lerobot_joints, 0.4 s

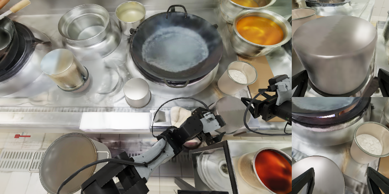R joints -40 95 84 -49 -47 -54, 376 -369 231, 74 33 -59, 44 -90 5, 75. L joints -53 115 63 35 14 4, 304 -259 130, 37 -89 -28, -92 -38 0, 97. Camera 152 -2 709, 42 5 -91, 2 -100 -5
{"right_j1.pos": -40.3, "right_j2.pos": 94.6, "right_j3.pos": 84.4, "right_j4.pos": -49.0, "right_j5.pos": -46.7, "right_j6.pos": -54.3, "right_grip.pos": 76, "left_j1.pos": -53.0, "left_j2.pos": 115.1, "left_j3.pos": 63.2, "left_j4.pos": 35.3, "left_j5.pos": 14.0, "left_j6.pos": 4.1, "left_grip.pos": 99}

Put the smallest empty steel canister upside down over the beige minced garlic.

{"right_j1.pos": -30.2, "right_j2.pos": 97.3, "right_j3.pos": 88.5, "right_j4.pos": -41.1, "right_j5.pos": -28.8, "right_j6.pos": -29.1, "right_grip.pos": 67, "left_j1.pos": -53.0, "left_j2.pos": 115.1, "left_j3.pos": 63.2, "left_j4.pos": 35.3, "left_j5.pos": 14.0, "left_j6.pos": 4.1, "left_grip.pos": 100}
